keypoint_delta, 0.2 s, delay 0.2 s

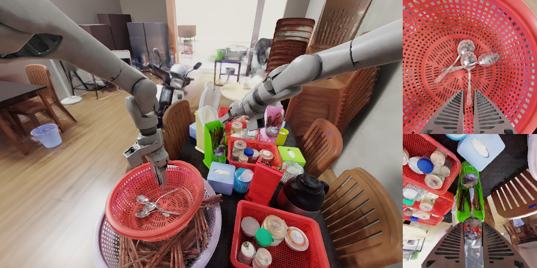R 120 393 657, -35 72 60, -89 -5 -46, 40. L -157 554 421, 8 99 -12, -69 14 71, 20. Base. Camera 746, 0 58 81, 100 -1 0

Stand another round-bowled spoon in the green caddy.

R499502504465497483536502519 L499503501505500494499500500 B500500500
